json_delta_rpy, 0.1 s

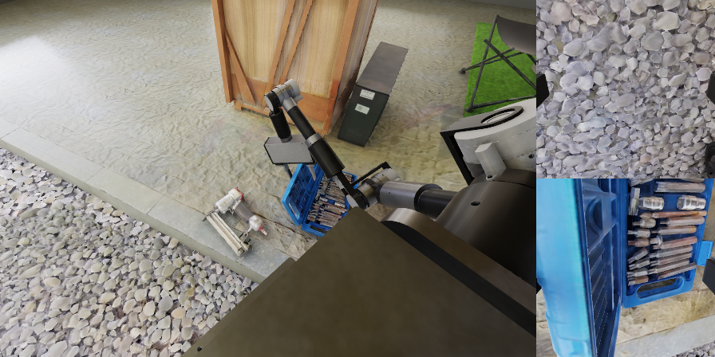R 472 -523 149, -36 -18 -91, -83 -39 40, 79. L 531 415 212, -1 0 -100, -1 -100 0, 82. Base. Head -42 50. Camera 126 -53 822, 48 -43 -77, -67 -74 0

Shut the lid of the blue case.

{"right": {"position": {"x": -5.6, "y": -2.9, "z": 1.9}, "rotation": {"roll": 0.1, "pitch": -0.3, "yaw": 0.0}, "grip": 0.97}}
